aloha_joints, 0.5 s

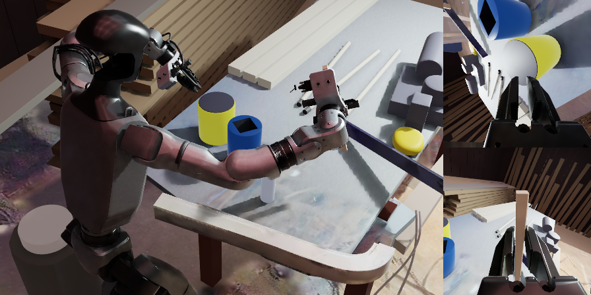R joints -62 -71 9 46 51 -2 68, 399 -271 303, 76 65 -2, 62 -72 31, 11. L joints -87 83 -65 -13 -6 -15 -49, 313 89 158, 39 -54 -74, -43 61 -67, 10. Camera -428 -830 957, 51 56 -65, 74 -67 0
[-1.519, 1.445, -1.142, -0.231, -0.102, -0.256, -0.863, 0.13, -1.088, -1.244, 0.159, 0.800, 0.882, -0.033, 1.182, 0.13]

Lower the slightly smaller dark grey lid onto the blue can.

[-1.375, 1.695, -1.138, -0.389, -0.074, -0.341, -0.578, 0.13, -1.088, -1.244, 0.159, 0.800, 0.882, -0.033, 1.182, 0.00]
